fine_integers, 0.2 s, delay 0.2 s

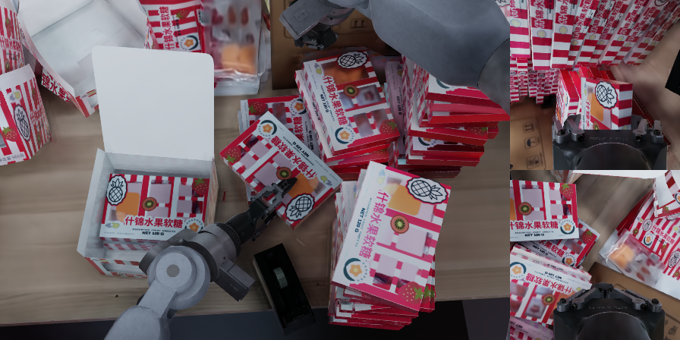R 693 -323 278, 30 6 -95, 91 29 31, 0. L 493 -221 125, 35 -82 -46, -18 43 -89, 75. Camera 148 -7 1191, 36 -15 -92, -40 -92 0
69256,-32293,27804,17237,23407,3367,0,49347,-22061,12468,-4965,24692,-14981,7452

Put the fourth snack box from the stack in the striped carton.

69257,-32292,27802,17247,23398,3382,0,48891,-21430,15353,-4642,23828,-16042,1009
